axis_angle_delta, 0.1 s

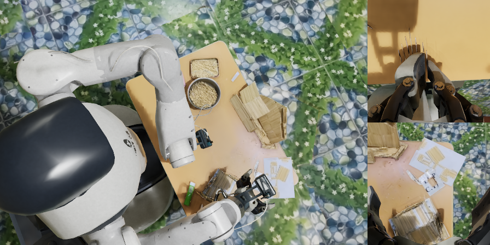R 453 -254 169, 79 10 -60, 13 -99 0, 126. L 242 -41 27, 0 0 -100, 0 -100 0, 0. Camera 227 -128 1431, 5 14 -99, 92 -38 0

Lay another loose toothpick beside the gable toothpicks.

left position: -1.1 -0.2 -1.5; rotation: -0.32 0.84 -0.44 0.4; gripper: 0.0
